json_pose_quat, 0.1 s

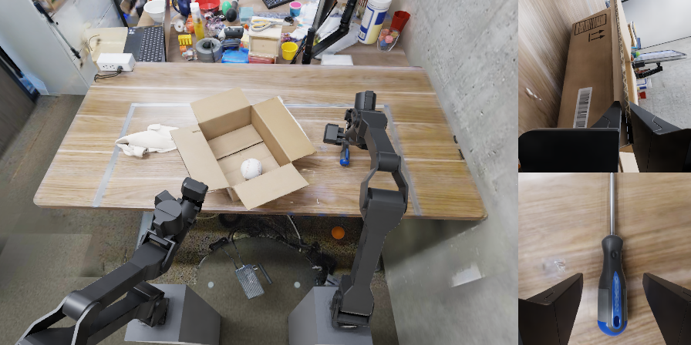R 523 -326 76, 43 -9 -90, -19 -98 0, 49. L 308 143 141, 94 -23 -26, 18 -33 93, 3. Camera -83 -30 854, 53 1 -85, 2 -100 0
{"right": {"position": [0.523, -0.326, 0.076], "rotation": [0.022, 0.970, -0.093, 0.226], "gripper": 0.049}, "left": {"position": [0.308, 0.143, 0.141], "rotation": [0.420, 0.687, 0.399, 0.438], "gripper": 0.003}}

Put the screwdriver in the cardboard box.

{"right": {"position": [0.533, -0.330, 0.054], "rotation": [0.022, 0.970, -0.089, 0.226]}, "left": {"gripper": 0.000}}
